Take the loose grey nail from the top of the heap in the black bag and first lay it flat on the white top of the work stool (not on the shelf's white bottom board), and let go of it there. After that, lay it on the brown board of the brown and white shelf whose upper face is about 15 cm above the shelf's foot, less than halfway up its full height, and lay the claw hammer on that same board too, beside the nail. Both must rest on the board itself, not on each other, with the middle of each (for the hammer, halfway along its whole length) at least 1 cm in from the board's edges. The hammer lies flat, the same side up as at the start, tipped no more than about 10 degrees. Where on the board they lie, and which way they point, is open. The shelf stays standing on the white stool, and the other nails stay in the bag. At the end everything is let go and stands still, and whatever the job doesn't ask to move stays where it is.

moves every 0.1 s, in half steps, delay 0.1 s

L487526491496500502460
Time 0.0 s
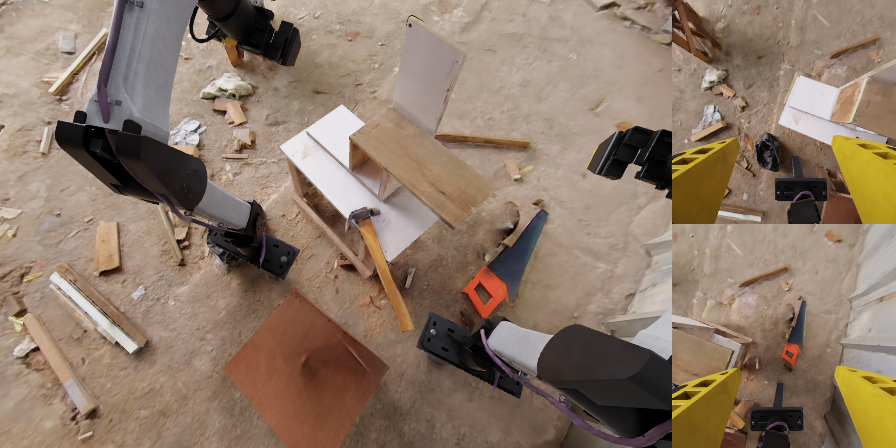C566 R608603311522588543589501454094 L467599380522588542590498457094

L473550482493500504460
L472552478493500504460
L470548475495502503460
L470546475498504501469
L465560470496504502488
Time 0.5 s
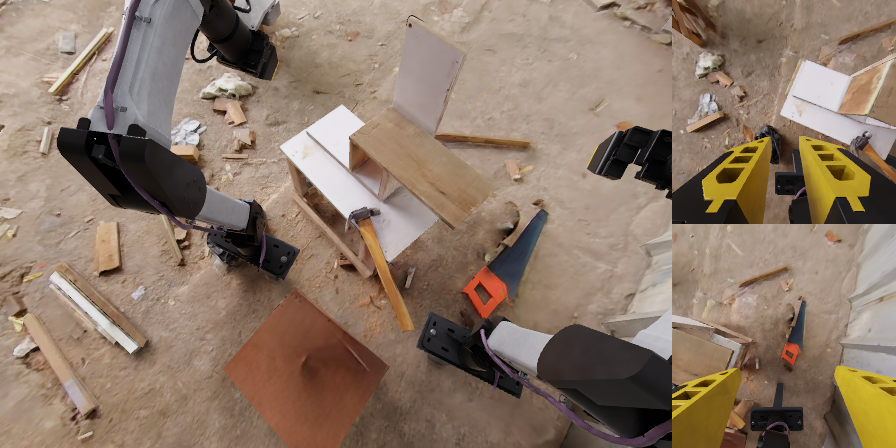C566 R608603311522588543589501454094 L462609377518591536591498459022

L475546477496504502500
L476546478496506502500
L474550479497506499500
L466566472494506501500
L477548476496506500500
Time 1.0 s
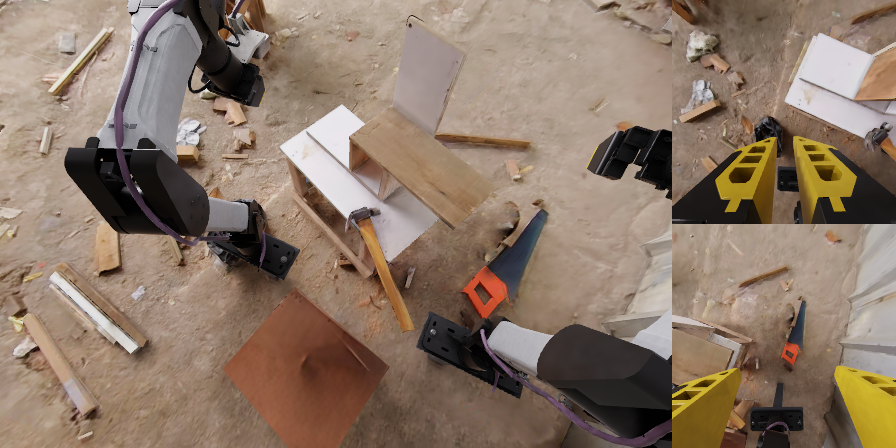C566 R608603311522588543589501454094 L454622372515594530592498461017

L479546479496508502500
L476550478496508502500
L468566471494506501500
L475550477496506500500
L477548480496508500500
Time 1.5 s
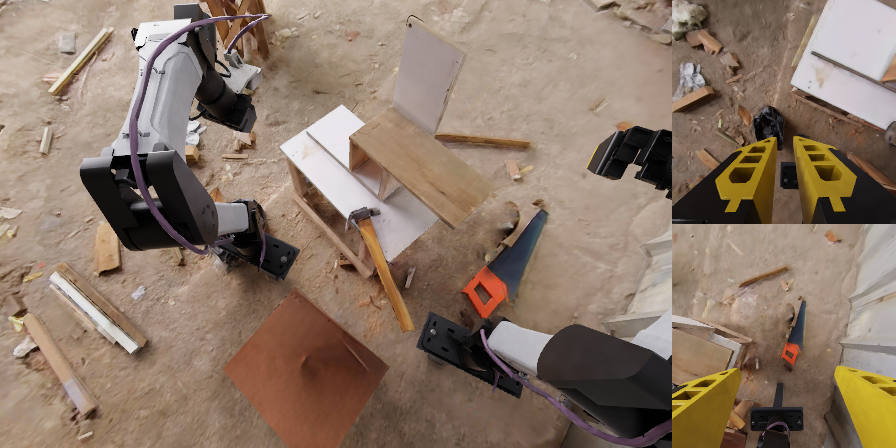C566 R608603311522588543589501454094 L447635367512596523593497462017

L475552481496508502500
L469566473494506501500
L477552476496506500500
L476550478496506502500
L474552479497508504500
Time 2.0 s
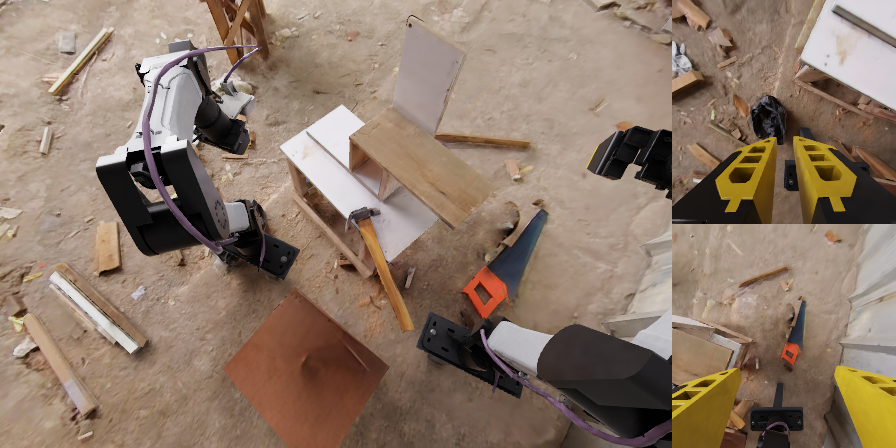C566 R608603311522588543589501454094 L440648362511598517593496463017

L467566474493506504500
L473552477495506503500
L471554481493506504500
L467562478491506504500
L463574469488506503500
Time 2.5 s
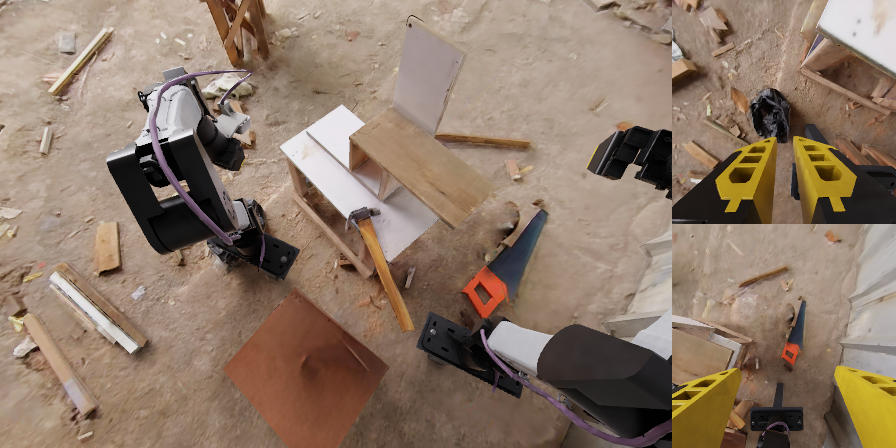C566 R608603311522588543589501454094 L434659358509599514593497463017

L472558474491506504500
L470556479491508504500
L466560481492508506500
L461574470489504505500
L472560474491506504500
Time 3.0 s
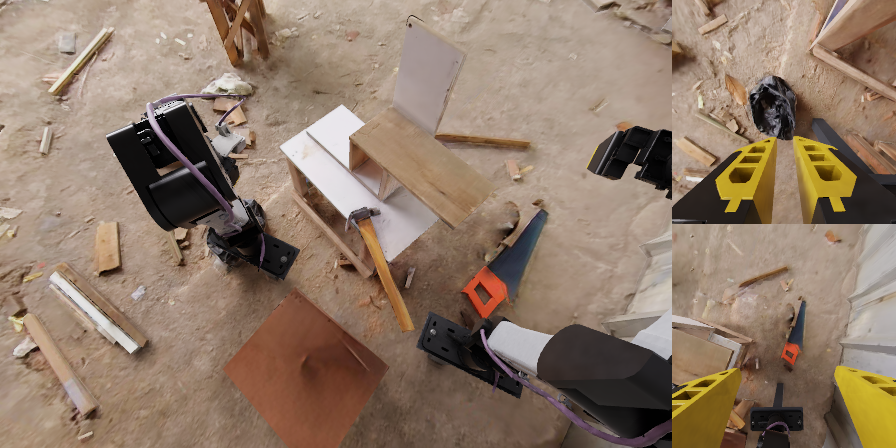C566 R608603311522588543589501454094 L427672353507600507593496464017

L470558479492506506500
L465562484492506506500
L464576476489504505500
L472560478491504504500
L472560485495506504500
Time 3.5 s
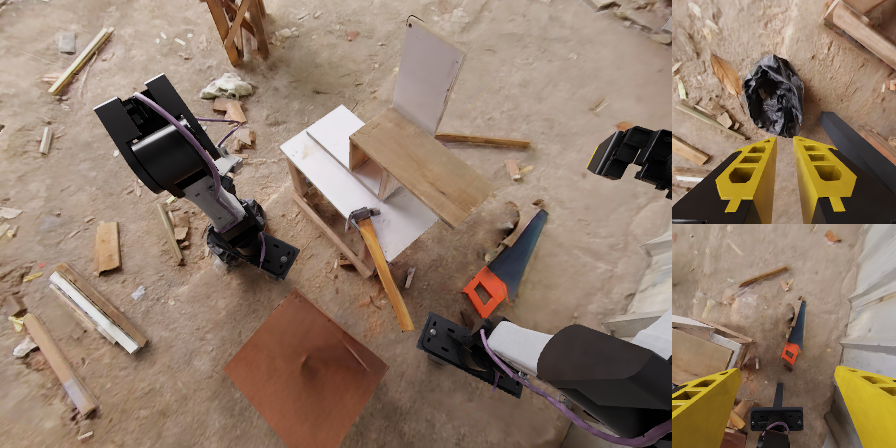C566 R608603311522588543589501454094 L421686348505600499593495465017

L471564487500506504500
L472580480
L480564483
L478564491501506502500
L475564499504506505500
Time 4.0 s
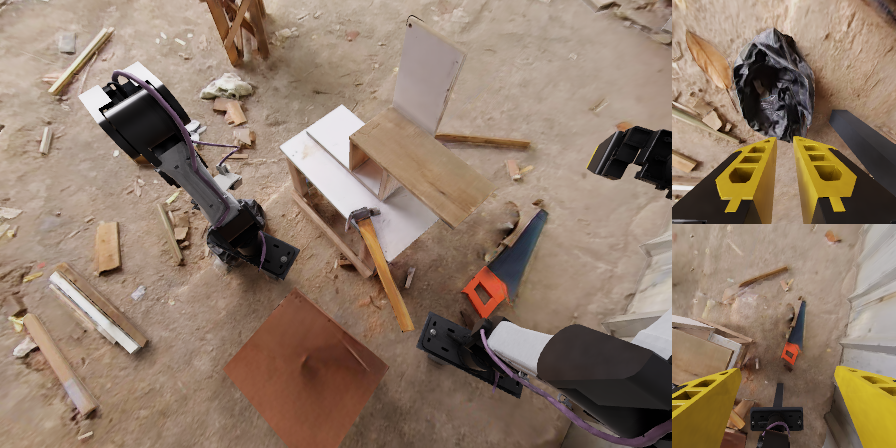C566 R608603311522588543589501454094 L416700344504600497593496465017

L480568492
L485560492
L488540497503506501500
L490534498
L492530497
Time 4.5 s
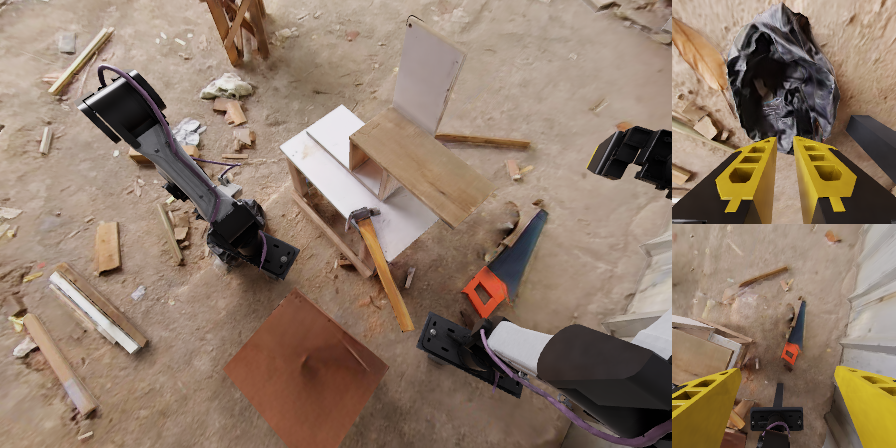C566 R608603311522588543589501454094 L413711343503600498593497464017

L495528494
L497524495
L499522494
L501520493
L503520492
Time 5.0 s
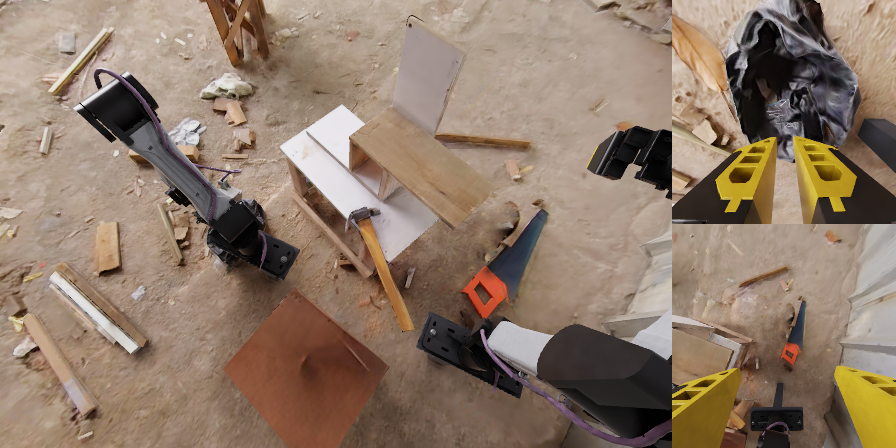C566 R608603311522588543589501454094 L411716343501600499593498463017

L506520490
L508516489
L509510491
L511506490497502495500
L511504490497502495500
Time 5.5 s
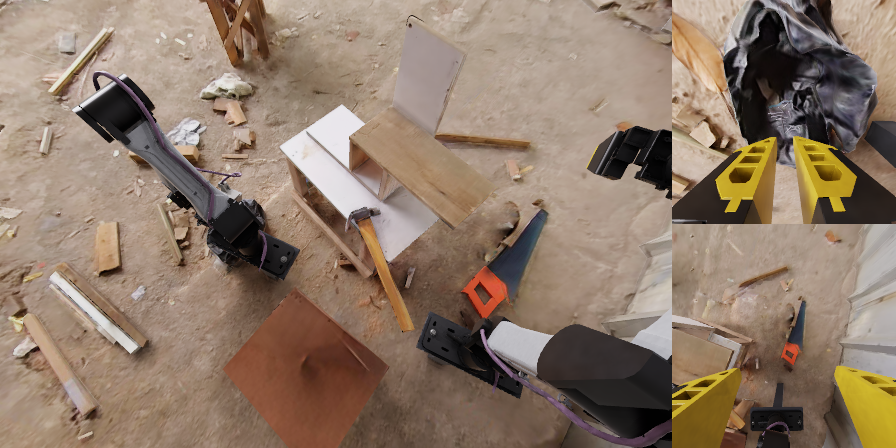C566 R608603311522588543589501454094 L410718343501600499593499463017

L513504489496502493500
L516504488495502494500
L518504487494500492500
L518504487494500492500
L518504487494500492500
L518504487496500491500
L517504485496500491500
L518504487496500491500
L518504487496502491500
L518504487496502491500
L518504487496502491500
L518504487496500491500
L518504487496500491500
L519504489496500491500
L519504489496502491500
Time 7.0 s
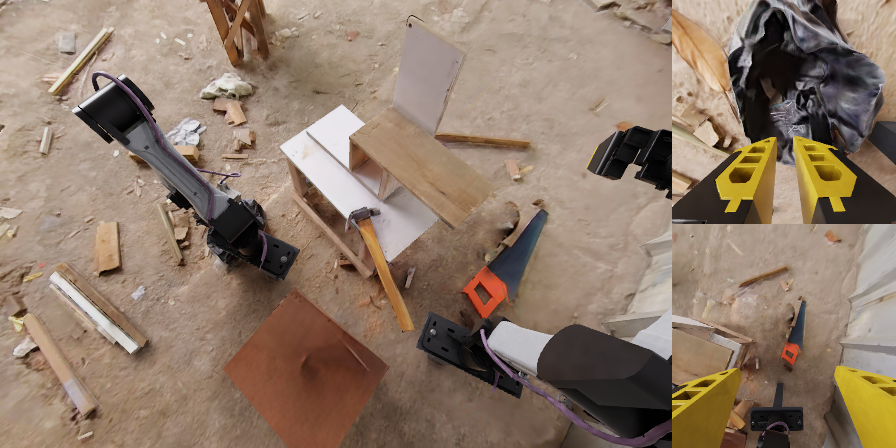C566 R608603311522588543589501454094 L409718343500600500593500463017

L519504489496502491500
L519504489496500491500
L519504489496500491500
L519504489496500491500
L519504489496500491500
L519504489496500491500
L517504489496500491500
L515504490496500493500
L513502494
L508500498
L508500498
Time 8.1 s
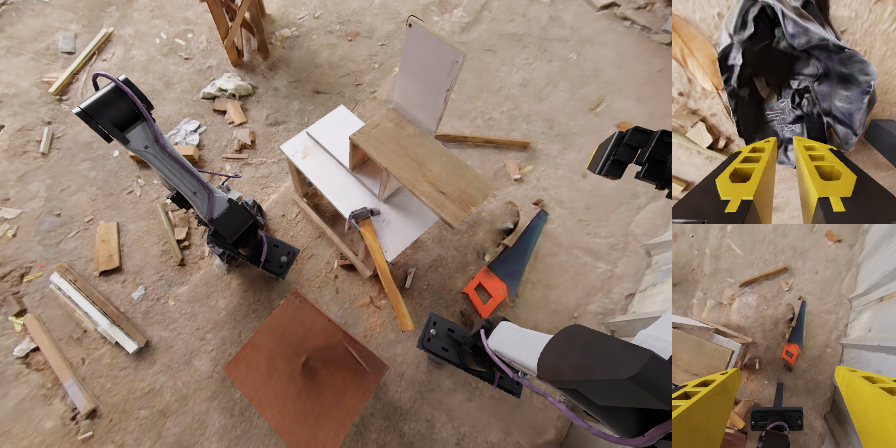C566 R608603311522588543589501454094 L411719342502600498593498463017

L505506496
L504510494498496496500
L502514495
L496514497502494499500
L491514500503492501500
L489512501503492501500
L488514503503492501500
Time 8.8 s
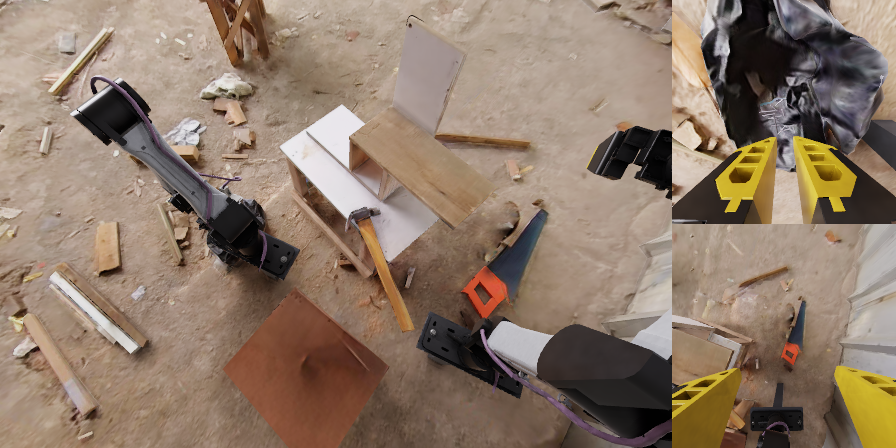C566 R608603311522588543589501454094 L411721340504600497594495465017

L488514503503492501500
L491514500503492501500
L493514499503492501500
L491514500503492501500
L492514502503492501500
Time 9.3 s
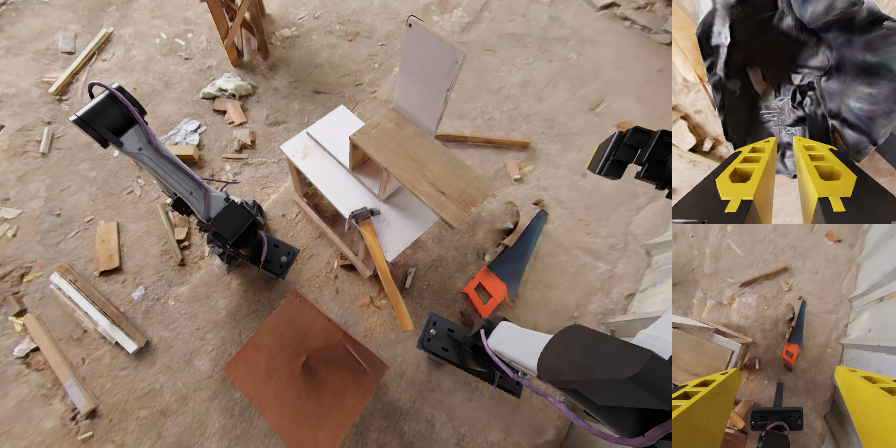C566 R608603311522588543589501454094 L410724339504600497595495468017

L490514503503490501500
L492516502503490501500
L494514501503492501500
L494516501503494501500
L496516502
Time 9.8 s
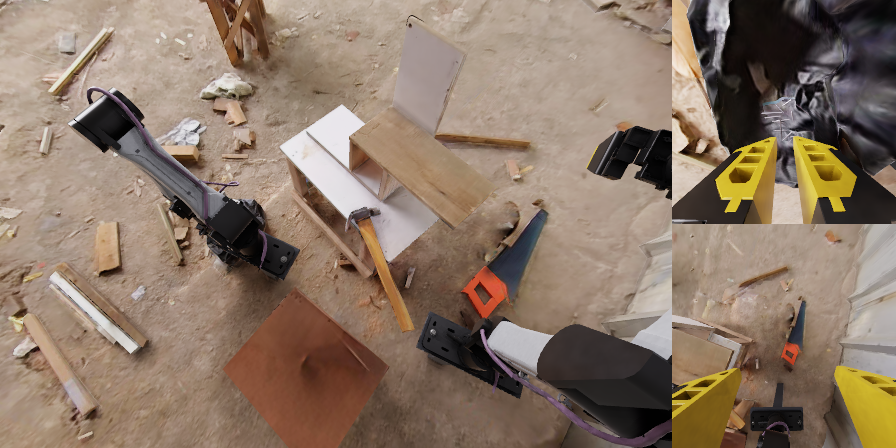C566 R608603311522588543589501454094 L408727338504600497596496472017

L495516504
L497516504
L497516504
L497514504
L497514504
